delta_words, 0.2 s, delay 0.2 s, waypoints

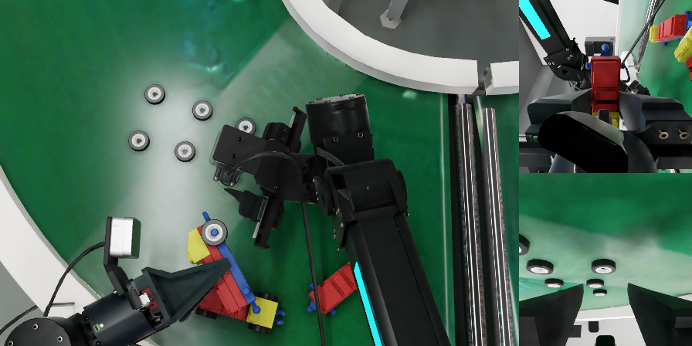R -28 714 178, -68 70 21, -30 -1 -95, 44. L -44 614 50, 88 -1 47, 0 100 1, 31. Camera 750, 0 97 24, 100 0 0

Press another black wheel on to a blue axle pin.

R left 10 down 14 away 4 cw 1 open 1 L down 3 tipnear 1 tipleft 1 close 15
